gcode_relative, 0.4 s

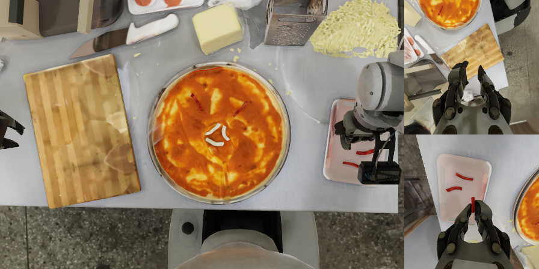R 287 -228 61, -35 0 -94, -1 100 0, 7. L 300 409 282, -15 -41 -90, -94 34 0, 20. Camera 302 11 833, -1 11 -99, 0 -99 -11

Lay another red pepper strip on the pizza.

T1 G91 G1 X-13.8 Y54.1 Z7.3 A0.0 B-0.2 C-0.8 S0.0
T2 G91 G1 X0.0 Y0.0 Z0.0 A0.0 B0.0 C0.0 S20.9
